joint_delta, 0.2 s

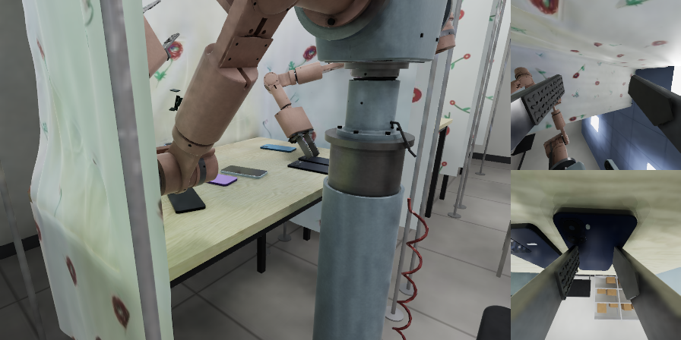R joints -18 73 0 -51 100 106 34, 317 -303 25, -61 -1 -80, 4 -100 -2, 41. L joints 48 92 -86 -86 -103 54 -40, 530 140 444, 31 -82 49, 5 53 85, 82. Camera -259 668 315, 63 -72 -30, -75 -66 0

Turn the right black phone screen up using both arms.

R501496497502497502494499 L503500503500502502503500
